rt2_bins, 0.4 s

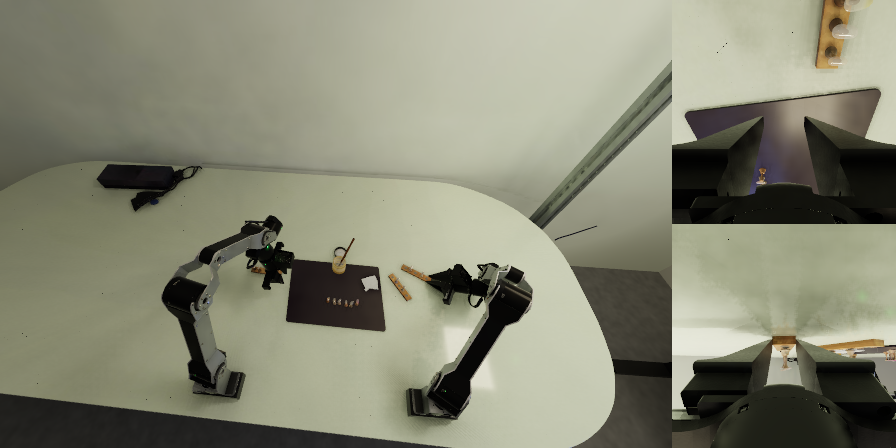R 387 -351 13, 38 76 -52, -89 45 1, 23. L 322 173 66, -1 -25 -97, 100 -6 0, 36. Camera -104 -19 905, 63 3 -78, 8 -100 3

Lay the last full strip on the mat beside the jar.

0 126 124 134 128 128 128 144 153 192 123 128 129 126 149
